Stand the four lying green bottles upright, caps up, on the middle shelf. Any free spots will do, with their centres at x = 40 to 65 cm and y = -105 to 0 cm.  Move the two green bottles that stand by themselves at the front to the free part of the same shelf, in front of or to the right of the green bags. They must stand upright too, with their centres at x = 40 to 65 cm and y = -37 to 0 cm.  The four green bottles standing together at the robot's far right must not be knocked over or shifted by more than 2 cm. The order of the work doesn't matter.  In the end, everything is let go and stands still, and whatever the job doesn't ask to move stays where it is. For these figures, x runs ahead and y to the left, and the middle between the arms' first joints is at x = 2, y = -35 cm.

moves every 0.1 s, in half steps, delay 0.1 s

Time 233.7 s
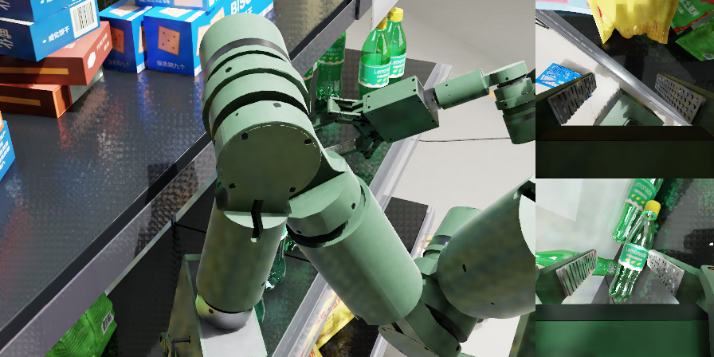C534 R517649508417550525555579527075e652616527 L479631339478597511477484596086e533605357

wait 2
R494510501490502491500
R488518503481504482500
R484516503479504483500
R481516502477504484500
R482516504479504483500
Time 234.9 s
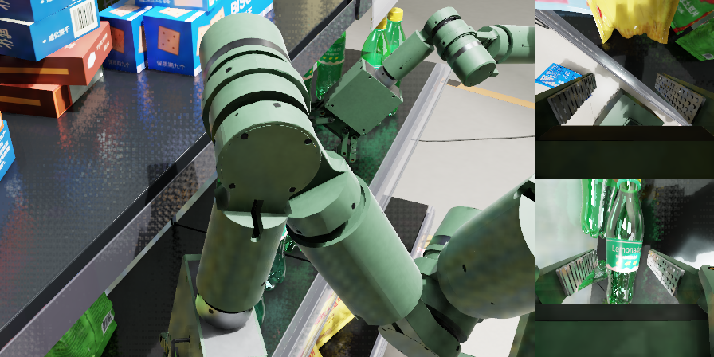C534 R511660509438578508578563497075e632615529 L479631339478597511477484596086e533605357

R486514502489502490500
R488512503490502493500
R490510502494502496495
R494508501497500497495
R497504499499500498495
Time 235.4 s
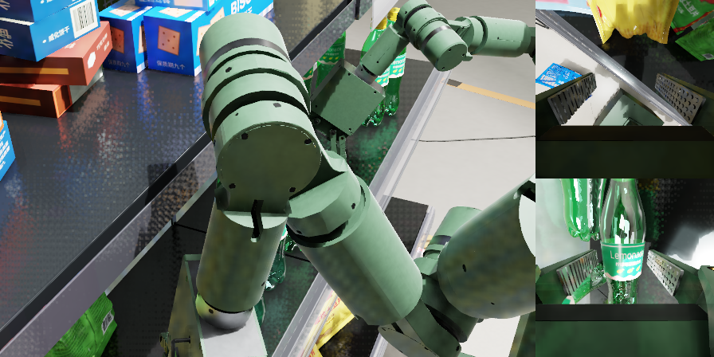C534 R508663510444583502582556490073e625614530 L479631339478597511477484596086e533605357

R498500501500500500489
R500500500500500500489
R501500502500500500489
R500500500500500500489
R500500500500500500495
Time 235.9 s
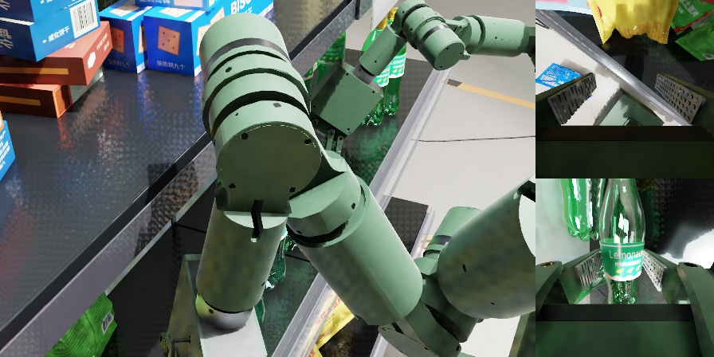C534 R507664510444583502583556490058e624614530 L479631339478597511477484596086e533605357

R500500500500500500489
R500500500500500500495
R500500500500500500495
R500500500500500500495
R500500500500500500505
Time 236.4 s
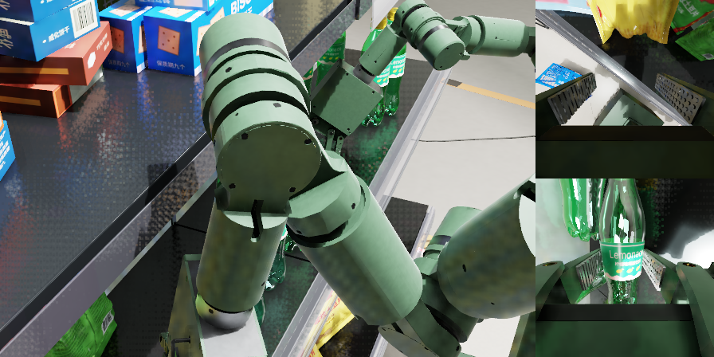C534 R507663510444583502583556490058e626614530 L479631339478597511477484596086e533605357

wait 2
R504490498506502515500
R508478499513504529500
R515484495514506531500
R515486495514506531500
R515488495514504531500
R515490495513504529500
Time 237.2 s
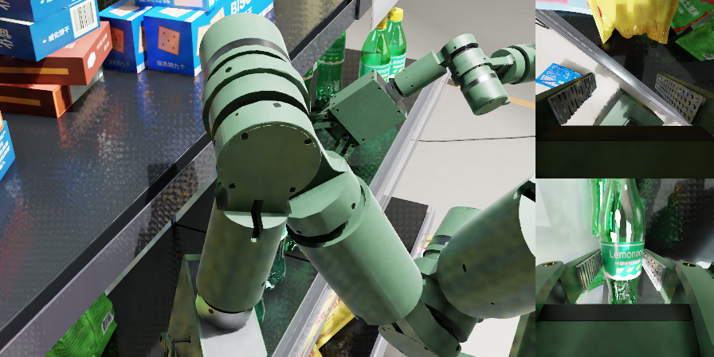C534 R509657509423563514563578495058e644618524 L479631339478597511477484596086e533605357

R518492496515506528500
R518492496514506531500
R514498496509502520500
R508502499506502508500
hold
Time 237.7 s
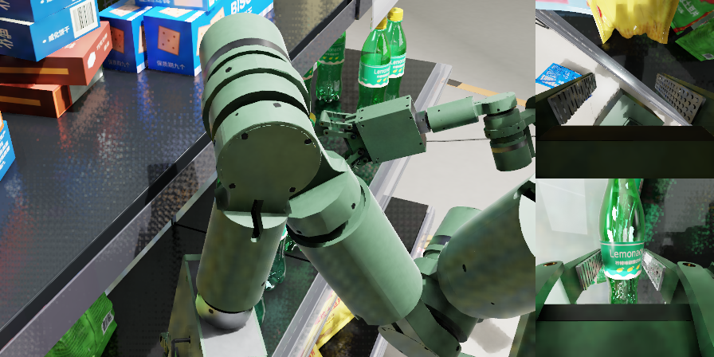C534 R512655509411540523541591502058e660618515 L479631339478597511477484596086e533605357

hold
hold
hold
hold
hold
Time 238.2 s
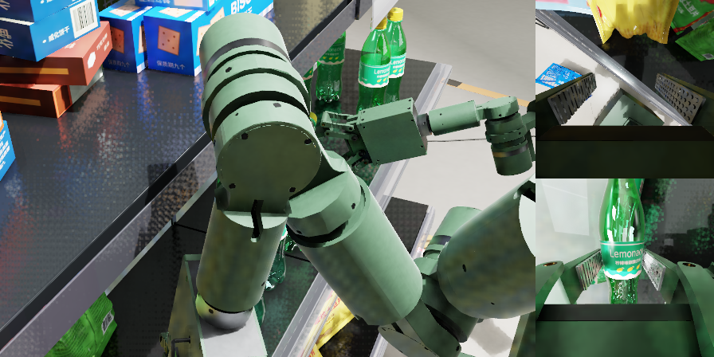C534 R512655508411539524541591503058e661618514 L479631339478597511477484596086e533605357

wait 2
R498494501504496500500e500498504
R488478503523490503500e497496517
R480458504546480506500e490494531
R475446498565472508500e489488544
R474442492578468509500e485486550
R478444481587466509500e485480555
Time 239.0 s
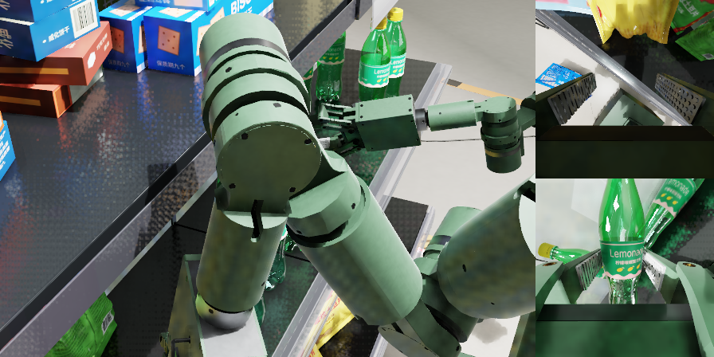C534 R508644508405525520531583547058e659616522 L479631339478597511477484596086e533605357

R486454473590466510500e484478557
R493468468589466509500e487476554
R500482470582470507500e489476549
R504496474569476507500e490478542
R504502481553482505500e493482529
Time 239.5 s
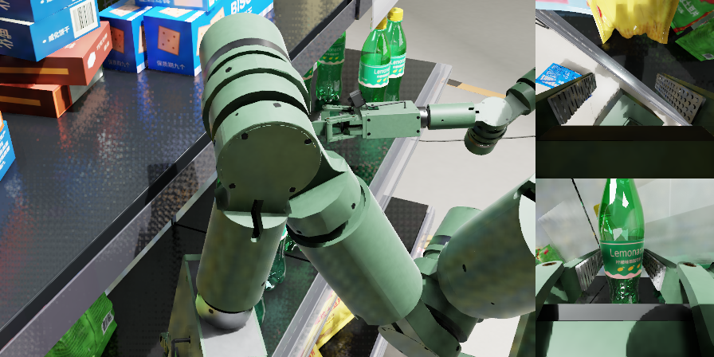C534 R505635499400506501502519598058e655611535 L479631339478597511477484596086e533605357

R504504489531488501500e497488517
R501502497511496500500e501496506
hold
hold
hold
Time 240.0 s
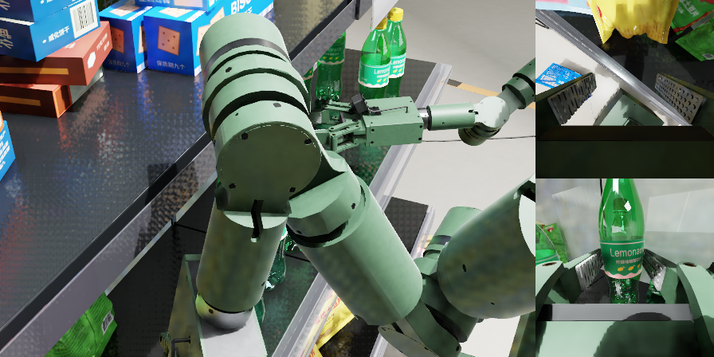C534 R506636497400506495495500600058e654608539 L479631339478597511477484596086e533605357

hold
R501512502
R500524500
R500522500
R500518500
R500514500
R499510498
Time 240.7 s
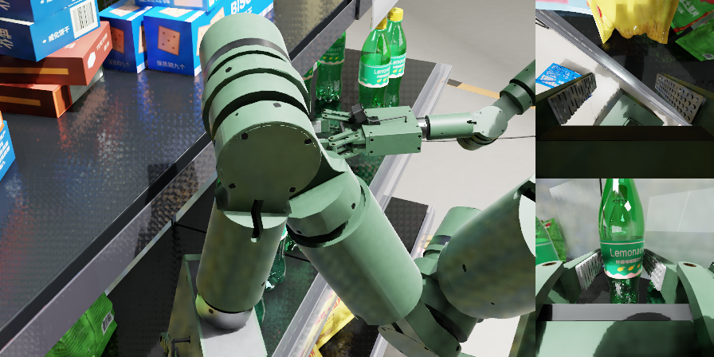C534 R506640498400506495495499600058e653609539 L479631339478597511477484596086e533605357

R499506498
R500504500
R500502500498500501518
R500500500500500500518
R504498500500500500515
